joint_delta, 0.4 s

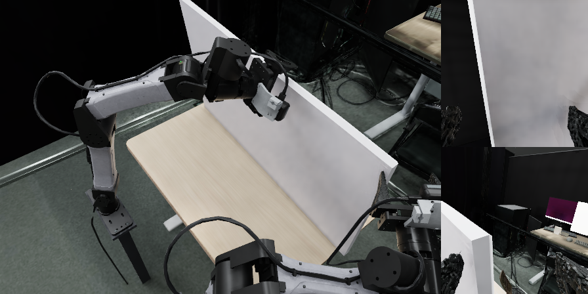R joints -38 107 86 78 -76 47, 427 -348 472, 70 68 19, 66 -73 15, 80. L joints -37 101 119 -36 -25 83, 445 -16 475, 94 -19 -28, -27 8 -96, 94. Camera -49 -412 953, 40 52 -75, 79 -61 0

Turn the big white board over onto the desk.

R450412384190610181501 L500545610385512481501
